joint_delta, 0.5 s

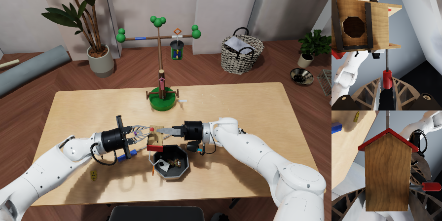R joints -35 -56 7 -60 -82 -27 -61, 456 18 195, 1 100 1, -49 -1 87, 50. L joints 53 -34 -26 -87 137 47 34, 418 50 265, 20 -96 18, 84 26 48, 13. Camera 5 -15 974, 57 1 -82, 1 -100 -1

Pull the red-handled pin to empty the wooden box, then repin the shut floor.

R500500500500500500500459 L514471482540501509521487
